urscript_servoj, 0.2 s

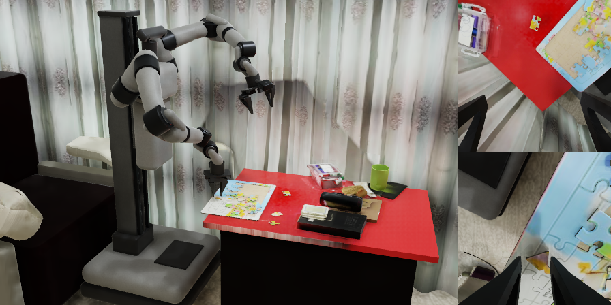R joints -47 37 -93 -117 -28 50 -57, 276 -42 24, -1 -1 -100, 87 50 -2, 27. L joints -103 51 -86 -108 100 62 12, 398 137 341, 31 -2 -95, -67 -71 -21, 89. Camera 914 -1656 830, -32 88 -34, 94 34 0
servoj([-0.8282, 0.6537, -1.6147, -2.0499, -0.4852, 0.8780, -0.9955]) # right
rq_move(180) # right
servoj([-1.7909, 0.8922, -1.5023, -1.8841, 1.7537, 1.0907, 0.2078]) # left
rq_move(2) # left

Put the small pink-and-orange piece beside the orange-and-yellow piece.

servoj([-0.8245, 0.6486, -1.6149, -2.0386, -0.4900, 0.8635, -0.9925]) # right
rq_move(178) # right
